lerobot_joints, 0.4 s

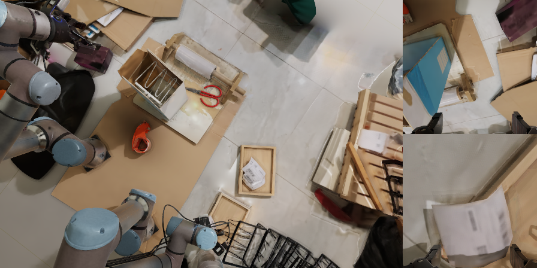R joints 38 -92 148 -154 -103 61, 263 -438 36, -11 -25 -96, 92 -39 0, 87. L joints 109 -114 107 -111 -99 17, 372 450 427, 49 1 -87, -3 100 0, 88. Camera 453 -96 1204, 5 7 -100, 82 -57 0
{"right_j1.pos": 38.4, "right_j2.pos": -92.3, "right_j3.pos": 148.4, "right_j4.pos": -153.6, "right_j5.pos": -103.1, "right_j6.pos": 61.0, "right_grip.pos": 100, "left_j1.pos": 109.3, "left_j2.pos": -113.9, "left_j3.pos": 107.2, "left_j4.pos": -110.9, "left_j5.pos": -98.6, "left_j6.pos": 16.5, "left_grip.pos": 100}

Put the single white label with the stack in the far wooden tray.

{"right_j1.pos": 37.4, "right_j2.pos": -94.9, "right_j3.pos": 151.3, "right_j4.pos": -154.1, "right_j5.pos": -103.1, "right_j6.pos": 59.9, "right_grip.pos": 100, "left_j1.pos": 109.3, "left_j2.pos": -113.9, "left_j3.pos": 107.2, "left_j4.pos": -110.9, "left_j5.pos": -98.6, "left_j6.pos": 16.5, "left_grip.pos": 100}
